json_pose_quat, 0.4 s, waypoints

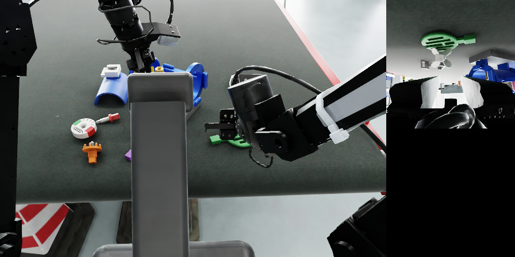R 320 -132 97, 83 4 -55, -1 100 4, 35. L 451 75 155, 26 -20 -95, 95 23 21, 25. Camera -163 -18 507, 75 -2 -66, -3 -100 -1
{"right": {"position": [0.320, -0.132, 0.097], "rotation": [0.474, 0.003, 0.880, 0.022], "gripper": 0.035}, "left": {"position": [0.451, 0.075, 0.155], "rotation": [0.163, 0.622, 0.766, 0.005], "gripper": 0.025}}

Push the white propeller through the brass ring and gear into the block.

{"right": {"position": [0.320, -0.133, 0.095], "rotation": [0.472, 0.005, 0.881, 0.021], "gripper": 0.034}, "left": {"position": [0.468, 0.048, 0.172], "rotation": [0.192, 0.733, 0.653, -0.003], "gripper": 0.000}}
